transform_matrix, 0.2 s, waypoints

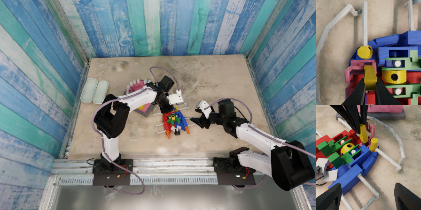R 242 -122 92, 44 71 -55, 85 -52 1, 59. L 294 1 68, 8 -41 -91, -98 -22 2, 12. Camera -176 59 924, 50 1 -86, -1 -100 -2
right matrix: 0.284 0.852 0.440 0.242 0.471 -0.524 0.710 -0.122 0.835 0.006 -0.550 0.092; gripper: 0.059
left matrix: 0.202 -0.976 0.075 0.294 -0.886 -0.215 -0.410 0.001 0.417 0.016 -0.909 0.068; gripper: 0.012

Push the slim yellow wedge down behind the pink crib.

right matrix: 0.280 0.856 0.434 0.242 0.469 -0.516 0.717 -0.122 0.838 0.002 -0.546 0.092; gripper: 0.060
left matrix: 0.212 -0.975 0.066 0.289 -0.900 -0.222 -0.375 0.010 0.380 0.020 -0.925 0.070; gripper: 0.000
